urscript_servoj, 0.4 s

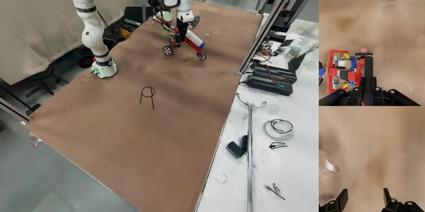R joints 31 5 -4 -113 0 120 26, 520 -246 267, 4 1 -100, 4 -100 -1, 66. L joints -37 -13 -37 -130 9 137 9, 193 -11 328, 32 -22 -92, -95 -6 -32, 15. Camera 855 -1124 852, -29 49 -82, 87 49 -2
servoj([0.5421, 0.0847, -0.0760, -1.9652, -0.0047, 2.0974, 0.4530]) # right
rq_move(64) # right
servoj([-0.6463, -0.2292, -0.6535, -2.2720, 0.1614, 2.3884, 0.1577]) # left
rq_move(212) # left

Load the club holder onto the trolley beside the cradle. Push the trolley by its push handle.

servoj([0.5071, -0.0241, -0.1021, -2.1047, -0.0112, 2.1348, 0.3936]) # right
rq_move(63) # right
rq_move(255) # left
